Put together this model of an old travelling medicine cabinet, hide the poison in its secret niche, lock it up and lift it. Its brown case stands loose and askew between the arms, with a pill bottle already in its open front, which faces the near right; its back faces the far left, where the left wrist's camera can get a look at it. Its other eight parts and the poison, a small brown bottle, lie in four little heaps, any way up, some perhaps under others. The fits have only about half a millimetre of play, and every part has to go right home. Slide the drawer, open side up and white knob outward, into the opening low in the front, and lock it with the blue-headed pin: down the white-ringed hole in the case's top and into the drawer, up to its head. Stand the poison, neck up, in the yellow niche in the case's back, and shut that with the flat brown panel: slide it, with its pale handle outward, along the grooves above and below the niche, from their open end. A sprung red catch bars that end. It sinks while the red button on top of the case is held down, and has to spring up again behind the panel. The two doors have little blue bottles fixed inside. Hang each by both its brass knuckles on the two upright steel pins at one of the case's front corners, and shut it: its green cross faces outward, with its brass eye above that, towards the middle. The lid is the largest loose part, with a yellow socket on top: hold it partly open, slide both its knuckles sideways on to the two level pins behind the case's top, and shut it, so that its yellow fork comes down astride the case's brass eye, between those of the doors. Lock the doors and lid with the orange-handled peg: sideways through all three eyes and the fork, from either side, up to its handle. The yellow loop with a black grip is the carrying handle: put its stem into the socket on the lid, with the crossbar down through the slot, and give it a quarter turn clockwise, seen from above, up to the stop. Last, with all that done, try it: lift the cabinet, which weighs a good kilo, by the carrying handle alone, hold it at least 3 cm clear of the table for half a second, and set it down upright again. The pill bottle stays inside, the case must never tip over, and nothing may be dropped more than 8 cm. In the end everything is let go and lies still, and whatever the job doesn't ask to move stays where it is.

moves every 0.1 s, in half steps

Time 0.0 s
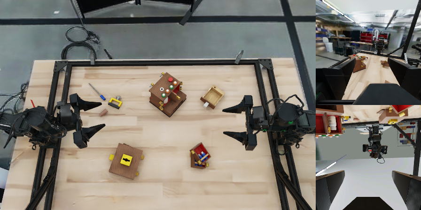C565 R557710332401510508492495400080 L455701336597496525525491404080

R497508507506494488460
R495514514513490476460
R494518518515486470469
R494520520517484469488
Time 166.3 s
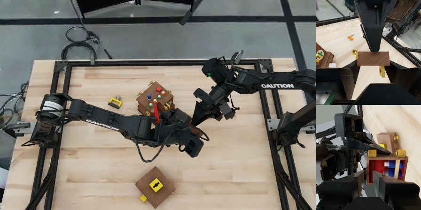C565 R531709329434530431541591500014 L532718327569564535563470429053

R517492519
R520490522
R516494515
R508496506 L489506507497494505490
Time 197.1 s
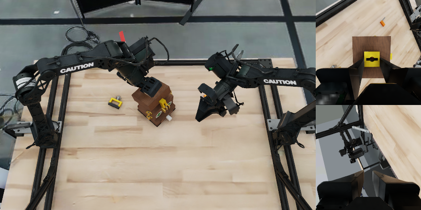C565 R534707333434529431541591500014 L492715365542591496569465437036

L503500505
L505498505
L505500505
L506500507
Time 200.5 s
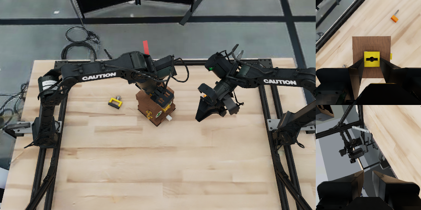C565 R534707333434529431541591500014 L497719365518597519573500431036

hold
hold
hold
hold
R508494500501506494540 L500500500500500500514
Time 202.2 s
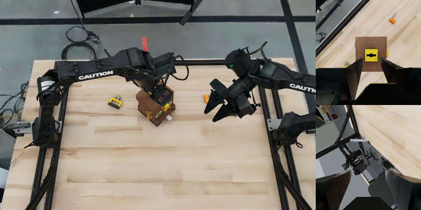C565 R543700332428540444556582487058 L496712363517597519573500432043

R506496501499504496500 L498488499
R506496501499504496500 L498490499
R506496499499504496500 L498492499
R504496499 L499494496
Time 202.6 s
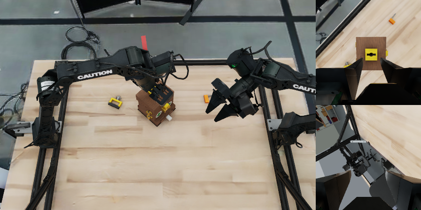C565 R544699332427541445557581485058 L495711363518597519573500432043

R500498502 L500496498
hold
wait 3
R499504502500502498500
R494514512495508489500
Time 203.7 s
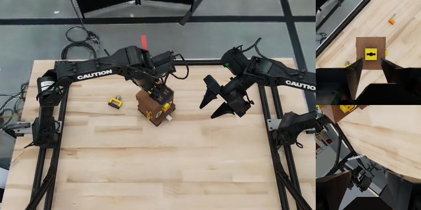C565 R541707340430556456571562466058 L495710363518597519573500432043

R490568564483548444500
R496574569482554441500
R504578571484558440500
R511580571488562441500
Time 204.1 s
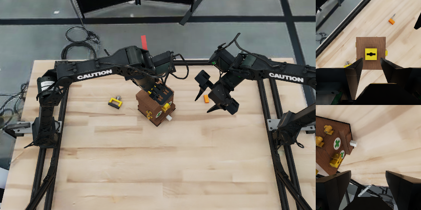C565 R541723354444579473570526433058 L495710363518597519573500432043

R518578570493562442500
R524572566495562444500
R530568565498560447500
R532560558502556454500
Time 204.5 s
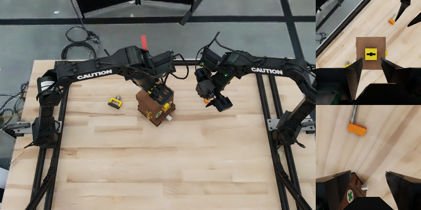C565 R547737367470595489541502409058 L495710363518597519573500432043

R533550552505550460500
R529542545506544466500
R525532537506536472500
R520524526506526480500
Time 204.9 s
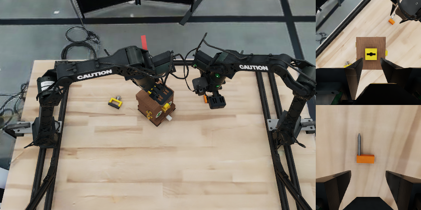C565 R552745375491600499514500401058 L495710363518597519573500432043

R514514515503514487500
R505506505501506496500
hold
hold
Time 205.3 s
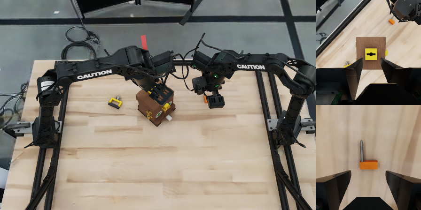C565 R554746376495600500510501401058 L495710363518597519573500432043

hold
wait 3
R498516500
R498532500500500498500
R498536500
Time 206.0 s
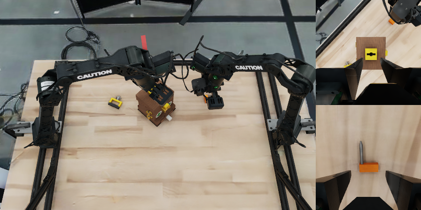C565 R553750376495600500510500400058 L495710363518597519573500432043

R498532500
R498524500
R500518500
R500510500
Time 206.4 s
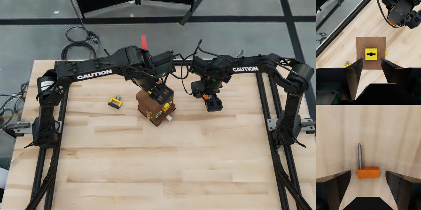C565 R553754376495600500510500400058 L495710363518597519573500432043

R498506500
R500504502500500500460
R500502500500500500460
R498500500500500500460
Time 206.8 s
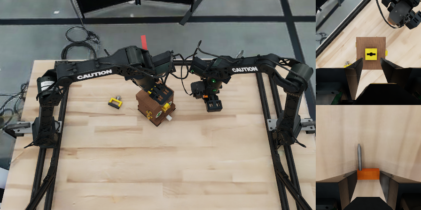C565 R553755376495600500510500400036 L495710363518597519573500432043

R500500500500500500466
R498498500500500500466
R500500500500500498466
R498494500
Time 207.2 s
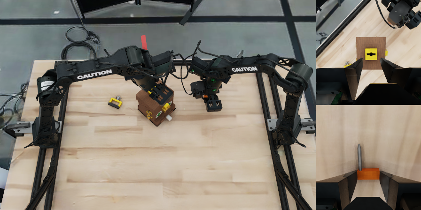C565 R553755376496600499510500400036 L495710363518597519573500432043

R500490500
R500474500
R500462500
R500452500
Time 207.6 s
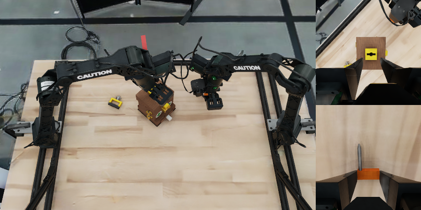C565 R553749376496600499510500400036 L495710363518597519573500432043

R502446500
R500464500
R500488500
hold
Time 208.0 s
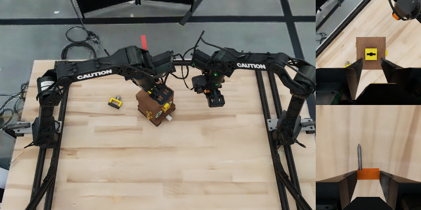C565 R553744376496600499510500400036 L495710363518597519573500432043

hold
R492496492504498501490 L499498494505506497500
R486492483506496501490 L497496486509512494500
R482492477507494503490 L496496484512514489500
R488494482504494501490 L496496491508510492500
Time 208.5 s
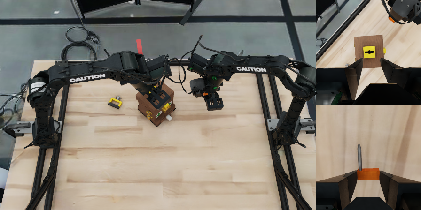C565 R551742372495600503513504401036 L495710361524594523568500427043

R488494484506496501490 L496498493509508494500
R483492481508494500490 L498498492509508494500
R480492478509494502490 L497500488508510492500
R481490480509494502490 L497498488508510492500
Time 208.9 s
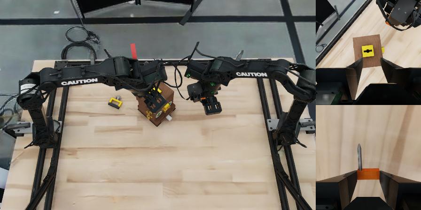C565 R547741369494599508517509402036 L494709359530592526564501423043

R483490479507494503490 L498498490508510492500
R486494485504494501490 L497500495507508494500
R486494483506494501490 L496502493505506495500
R481492482509494502490 L496502493507506494500
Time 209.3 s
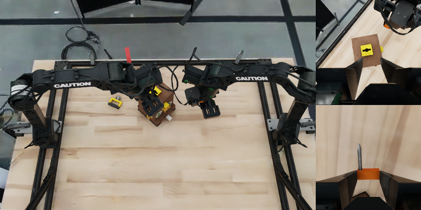C565 R544740365493599512521513403036 L493709358536589529560502420043

R481490480509494502490 L498500490507508494500
R481492480509494502490 L498502492507508494500
R479490480509494502490 L498500492507508494500
R480490478509494502490 L498500492507508494500
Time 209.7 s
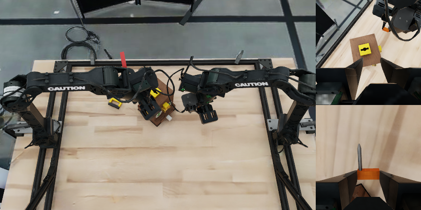C565 R541738361491598518525520405036 L493710356541586530555503417043

R483492481507494503490 L499502494507508494500
R484494483507494503490 L497502495507508494500
R479492482507494503490 L496504493507508494500
R479490480509494504490 L498504490507508494500
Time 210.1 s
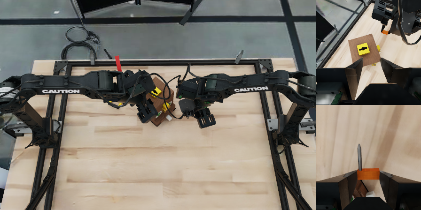C565 R537737358488597522529525408036 L492710354546583531550505414043

R479492480509494504490 L498506490507508494500
R479494480509494502490 L498502490509508494500
R479492480509492502490 L496504491509508494500
R484492485507494503490 L499504494505506495500
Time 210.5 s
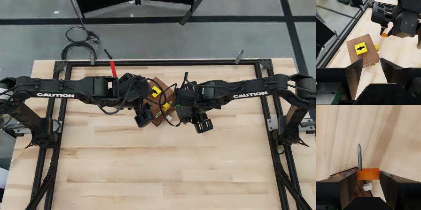C565 R533735354485595528533531411036 L492711352551579533546507411043

R484494485507496503490 L498504492505506495500
R482494484509494502490 L498504492507508494500
R479494480511492504490 L495508489509510494500
R477494481509494504490 L497508488509510494500
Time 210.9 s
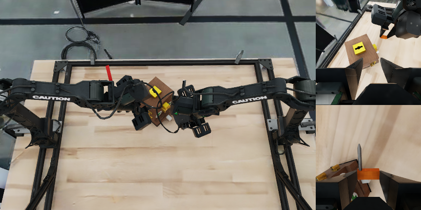C565 R529734351482593533536537414036 L491712351557576533541509409043

R477492481509494504490 L498508490508508492500
R479492482509494504490 L496506493506508492500
R480494484511494504490 L496508491507508494500
R477494483511492504490 L497512488509510494500
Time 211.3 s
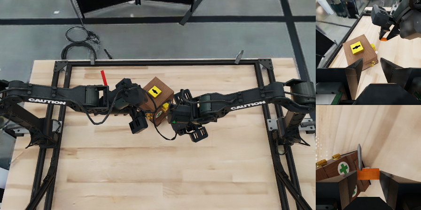C565 R525733347478590538539544419036 L491714349562571533536512407043

R476494483510492506490 L497514488508510492500
R476494483510492506490 L497514488508510492500
R476494483512492506490 L497512488508510492500
R483494488509496502490 L498508492507508494500
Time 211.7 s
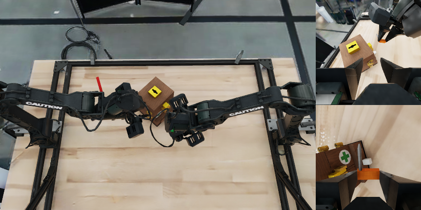C565 R520732344473586543541551424036 L490716346568566532530516406043

R481496490509496504490 L496510493507508494500
R477498489510494506490 L498512490508510492500
R474496486512492507490 L497518486510510491500
R474496486512492506490 L497520486510510491500
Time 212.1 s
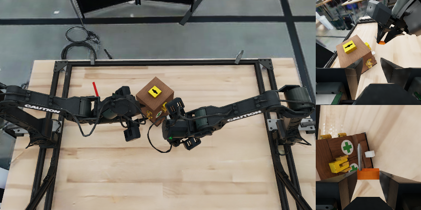C565 R516732341468582548542558430036 L489719344574560531524519405043

R476496487512494506490 L495516489509510494500
R475498489512494506490 L495518489511510493500
R473500490512492507490 L497520488510512491500
R471498490512492509490 L496524484510514489500
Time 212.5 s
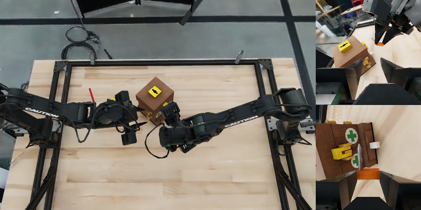C565 R511731339461576552543565437036 L488723342579553529518525405043

R471498490512492509490 L496524484510512489500
R482500492509494504490 L496520491509508494500
R481500496510494506490 L498518492509508494500
R477502497510494508490 L498522490509510494500
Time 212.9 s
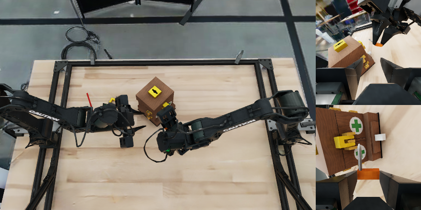C565 R506731338455570556542571444036 L488727340584547527513530405042

R475504498511496510490 L495526487508512492500
R477504497510496508490 L497522486508510492500
R481502498510494506490 L495520489509508494500
R487502499505496505490 L498512492505506497500
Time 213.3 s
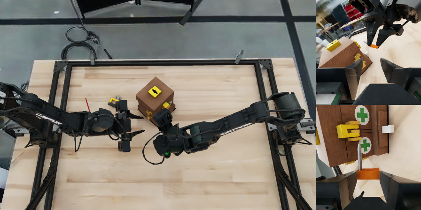C565 R502732338449564558540577451036 L487731338588541523508534406042

R487504499505496505490 L497512497503504497500
R486504501507498504490 L497514497503504497500
R484504504508498506490 L497514495503504497500
R486504501507496504490 L501510494503504497500
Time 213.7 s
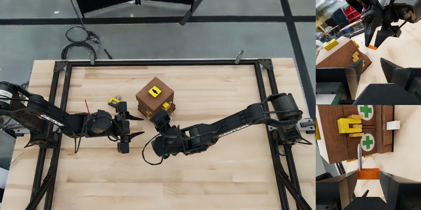C565 R499733338446559560538581455036 L487733337590539521506536407042

R488504503505496505490 L499510496503504497500
R488504503505498505490 L499510496503504497500
R490502502505498505490 L497510497
R492502502 L497508497504502499500
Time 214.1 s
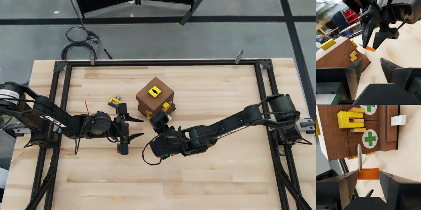C565 R497733338443555561536583458036 L486735336591537520505537407042

R492502502503498503490 L499506496504504499500
R495502503 L500504498
R499504506503498503490
R502506510
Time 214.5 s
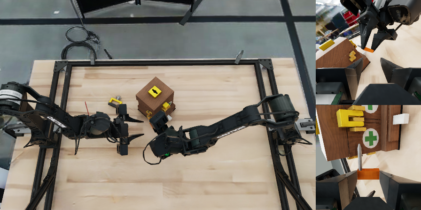C565 R496734339441553561535585460036 L486735336591536519503539408042

R500504510503500503490
R500500510505500503490
R502502508
R500504508502498501490
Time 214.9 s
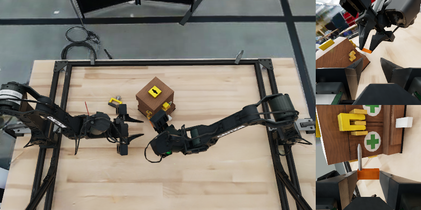C565 R496734341440551562534586463036 L486735336591536519503539408042

R500504508
R499502506
hold
hold
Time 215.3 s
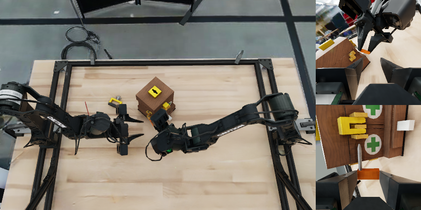C565 R496735342439550562534587463036 L486735336591536519503539408042

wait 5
R504500501500498500490
R504500501502496501490
R507500503502496500490
R507500503502494500490
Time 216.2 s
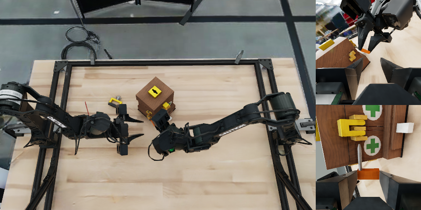C565 R497735342438549561535587465036 L486735336591536519503539408042

R505500503
R503502503
R503500503
R505500505
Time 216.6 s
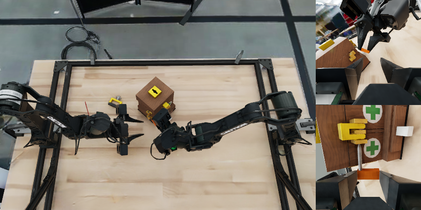C565 R498735343437549560535587465036 L486735336591536519503539408042

R503500505
R503500503
R505500505
R508500506
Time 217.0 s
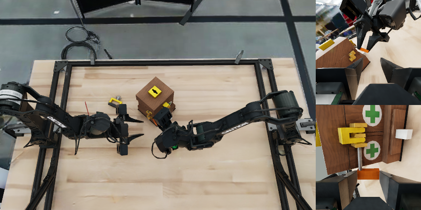C565 R499735344437549560535587465036 L486735336591536519503539408042

R505502505
R503500505
R505498505
R505500503
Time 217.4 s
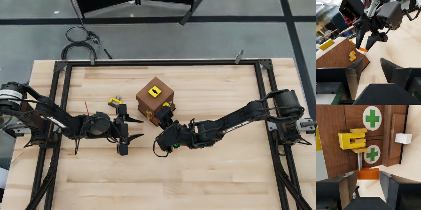C565 R500735345437549560535587465035 L486735336591536519503539408042

R505500505
R506500507
R503500505
R505500505
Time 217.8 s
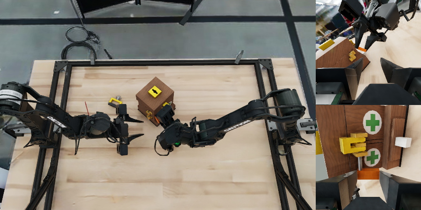C565 R501735346437549560535587465035 L486735336591536519503539408042

R506500507
R505502505
R505500505
R506502507
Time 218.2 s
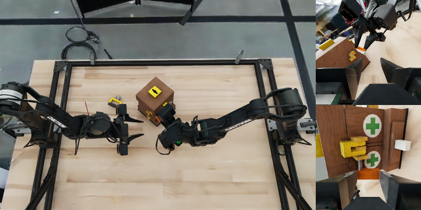C565 R502735347437549560535587465035 L486735336591536519503539408042

R505502505
R505500505
R506498507
R506500507
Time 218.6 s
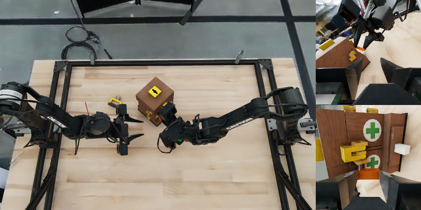C565 R503735348437549560535587465035 L486735336591536519503539408042

R505500505
R505500505
R503500505
R505502505
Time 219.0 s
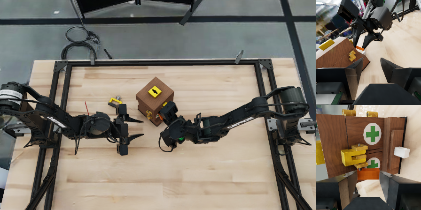C565 R504735349437549560535587465035 L486735336591536519503539408042

R506500507
R505500505
R503500503
R502500501
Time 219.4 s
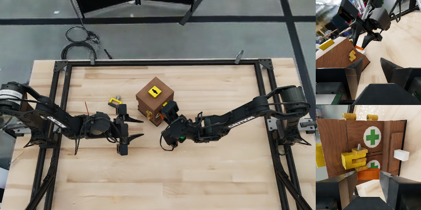C565 R505735350437549560535587465035 L486735336591536519503539408042

R503500503
R503502503
R503502505
R505500505
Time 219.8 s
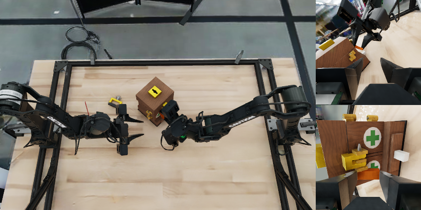C565 R505735350436549559535587465035 L486735336591536519503539408042

R503500503
R503500503
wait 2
R503500503
R503502503
R505504503
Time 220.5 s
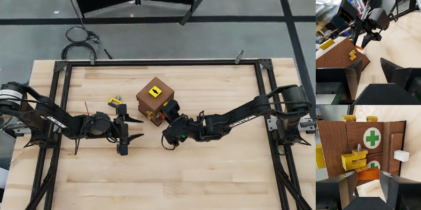C565 R505735351436549559535587465035 L486735336591536519503539408042

R503500505
hold
hold
hold
hold
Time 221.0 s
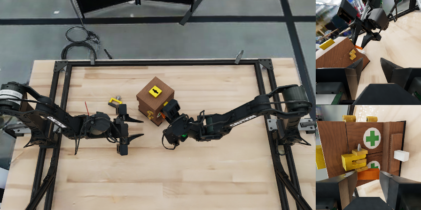C565 R506735351436549559535587465035 L486735336591536519503539408042

R500500502500502498514 L493502506508506506531
R500500502500502498510 L486502511518514514531
R509494494500500500508 L481506515521516520521
R515488484 L481506515521516520500
